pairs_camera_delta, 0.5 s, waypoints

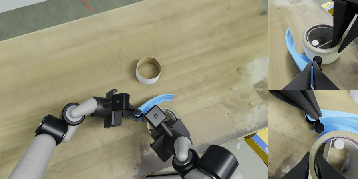R 57 117 669, -43 -14 89, 72 -64 25, 12. L 10 67 677, 90 15 40, -3 96 -28, 3. Camera 726, 4 -32 -95

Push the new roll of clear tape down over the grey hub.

R: position x=-2 y=+4 z=+3 rotation rx=-0.1 ry=-0.1 rz=+0.4 grip=-12 | L: position x=-4 y=+10 z=+8 rotation rx=-1.7 ry=-1.1 rz=+0.7 grip=-1
